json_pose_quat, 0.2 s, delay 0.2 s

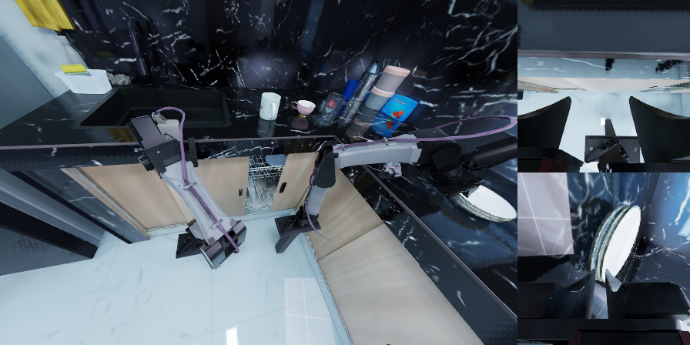R -155 -562 40, -7 -84 -54, -6 -54 84, 15. L 193 280 -69, 83 2 -56, 2 -100 1, 87. Camera -260 122 335, 65 -23 -72, -22 -97 11
{"right": {"position": [-0.155, -0.562, 0.040], "rotation": [0.478, 0.877, -0.045, -0.017], "gripper": 0.015}, "left": {"position": [0.193, 0.280, -0.069], "rotation": [0.003, -0.884, -0.012, -0.468], "gripper": 0.087}}

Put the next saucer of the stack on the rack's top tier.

{"right": {"position": [-0.158, -0.564, 0.042], "rotation": [0.478, 0.876, -0.047, -0.025], "gripper": 0.000}, "left": {"position": [0.193, 0.280, -0.068], "rotation": [0.004, -0.883, -0.012, -0.468]}}
